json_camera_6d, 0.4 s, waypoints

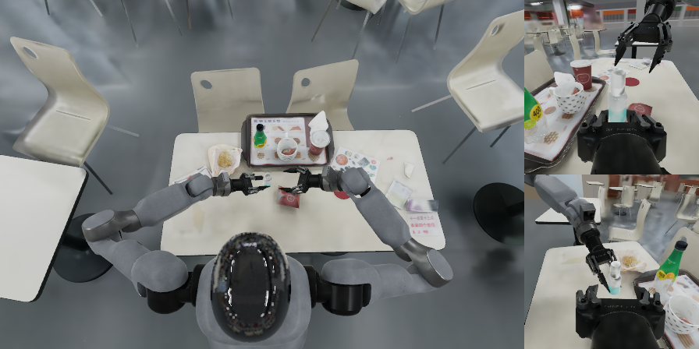R 81 22 1240, -81 -2 59, 27 -90 34, 72. L 21 34 1317, 86 -6 50, 26 90 -34, 35. Camera 1363, 1 -36 -93
{"right": {"position": [0.081, 0.022, 1.240], "rotation": [-0.526, -0.432, -0.733, 0.269, -0.902, 0.339], "gripper": 0.072}, "left": {"position": [0.021, 0.034, 1.317], "rotation": [0.432, -0.424, -0.796, 0.258, 0.904, -0.341], "gripper": 0.035}}

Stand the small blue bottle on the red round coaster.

{"right": {"position": [0.021, 0.020, 1.282], "rotation": [-0.522, -0.433, -0.735, 0.266, -0.901, 0.342], "gripper": 0.072}, "left": {"position": [0.021, 0.034, 1.317], "rotation": [0.432, -0.425, -0.796, 0.259, 0.903, -0.342], "gripper": 0.000}}
